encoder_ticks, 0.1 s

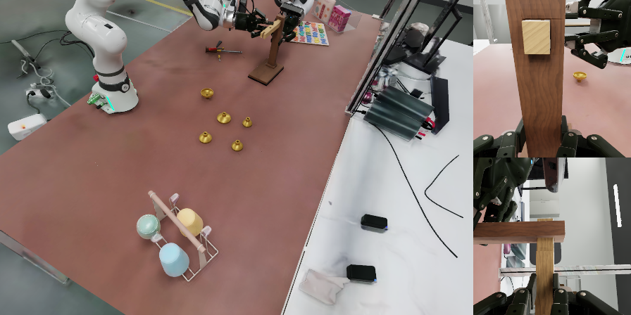R joints 81 27 -19 -116 -120 120 64, 475 52 268, 96 29 0, 0 -2 100, 22. L joints -5 30 -17 -118 -84 118 144, 498 121 167, -12 -94 -31, -99 13 0, 42. Camera 848 -1136 859, -22 56 -80, 89 45 7
2974,2356,1830,732,679,3411,2777,22,1993,2394,1854,708,1094,3392,3687,42

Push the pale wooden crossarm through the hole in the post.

2965,2375,1833,765,675,3428,2773,0,1996,2395,1855,707,1093,3392,3690,1
